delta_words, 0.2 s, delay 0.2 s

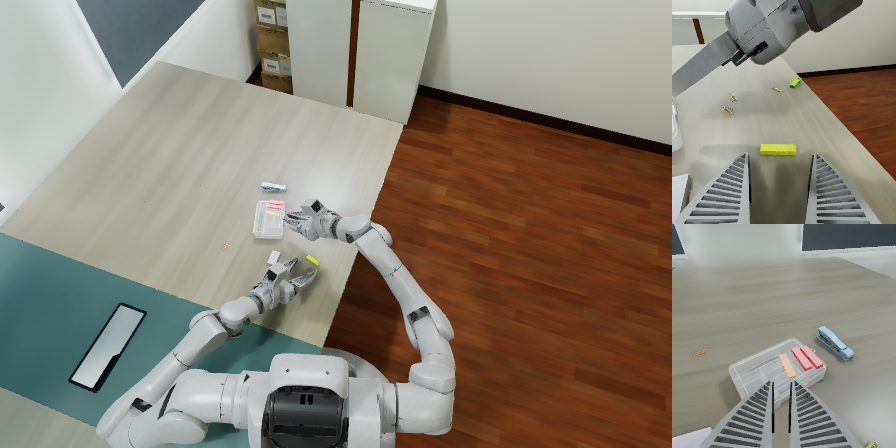R -135 1157 749, -68 55 48, 58 0 82, 17. L -78 1204 590, 51 50 70, 81 -1 -58, 66. Camera 1244, 2 85 53, 100 -2 0

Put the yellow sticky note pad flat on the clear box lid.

R right 0 tipaway 0 open 2 L right 24 down 17 away 41 tipaway 1 open 1
